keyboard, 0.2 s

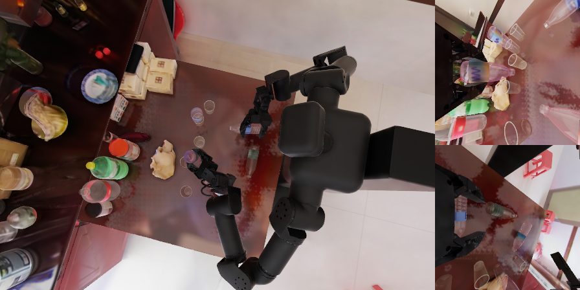R 171 1248 253, -15 76 -63, -98 -19 0, 84. L -121 1147 144, -56 65 51, -47 26 -84, 56. Camera 1349, 0 99 17, 100 0 0

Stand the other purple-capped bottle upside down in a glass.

R> d11 f7 s8 k3 e4 l3 L> a16 r3 s2 k2 e5 j6 x41
